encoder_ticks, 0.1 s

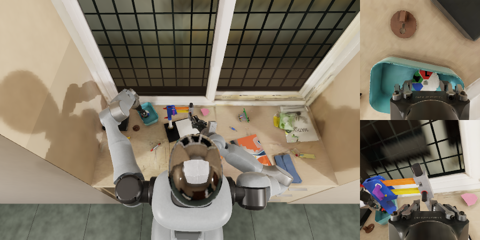R joints -46 51 -21 127 79 -18 55, 496 -31 235, 82 34 -47, 18 -92 -35, 21. L joints 157 66 -45 -43 75 -14 -38, 659 317 17, 19 -19 -96, 73 68 1, 60. Camera -151 26 1309, 50 2 -86, 0 -100 -2
1530,2626,1806,3491,2946,1846,2672,21,3837,2802,1531,1554,2897,1885,1612,60

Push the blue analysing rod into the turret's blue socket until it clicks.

1530,2626,1806,3491,2946,1846,2672,20,3834,2801,1532,1552,2898,1884,1612,18
